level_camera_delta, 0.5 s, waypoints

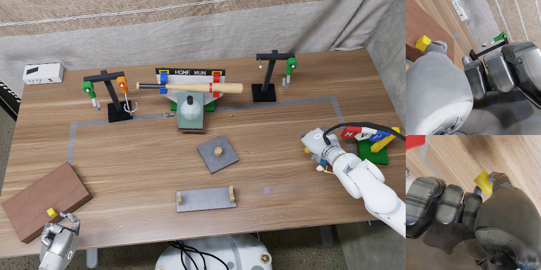R 363 949 454, 32 92 24, 21 18 -96, 22, tips -48 -144 238, -45 -174 238, -21 -138 141, 0 -139 138, 20 -145 131. L -419 893 205, -61 16 77, 76 -15 64, 37, tips -54 137 236, -52 183 236, -21 140 139, 0 142 135, 20 148 127. Camera 1030, 0 88 47, 100 0 0

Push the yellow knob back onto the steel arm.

R541432543568536507478i500500500 L500500500500500500502t500500500i500500500m500500500
